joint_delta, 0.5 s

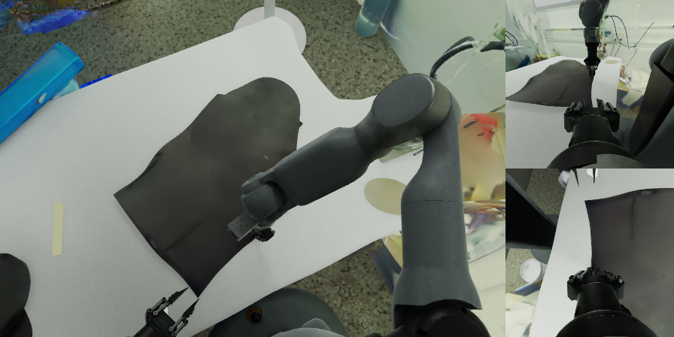R joints -155 -60 76 107 47 -38 -23, 318 -100 14, -6 11 -99, 97 23 -3, 9. L joints 8 -10 96 -115 -38 -21 3, 249 116 68, 31 -81 -50, -93 -35 0, 38. Camera 159 -12 1159, 28 -14 -95, -45 -89 0

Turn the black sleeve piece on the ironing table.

R518488479501526515515510 L532428506547499483449501
